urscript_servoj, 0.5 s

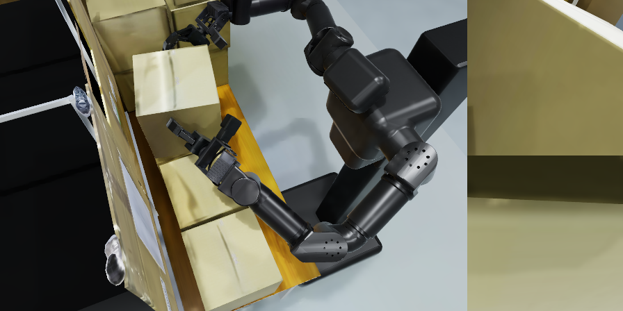R joints 55 -69 -69 -119 -7 4 44, 483 -452 452, 82 21 -53, 56 -12 82, 103. L joints -67 19 -61 -91 2 5 -36, 531 -206 450, 27 -92 -30, -57 10 -82, 103. Camera 596 441 1356, -18 -46 -87, -93 36 0
servoj([0.9553, -1.2019, -1.2098, -2.0812, -0.1215, 0.0783, 0.7713]) # right
rq_move(0) # right
servoj([-1.1675, 0.3403, -1.0673, -1.5919, 0.0330, 0.0939, -0.6349]) # left
rq_move(0) # left

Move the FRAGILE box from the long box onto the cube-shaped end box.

servoj([0.9440, -1.3606, -1.1235, -2.2229, -0.2586, 0.1225, 0.6368]) # right
servoj([-1.0694, 0.7120, -0.9548, -1.9806, 0.1005, 0.2354, -0.6454]) # left
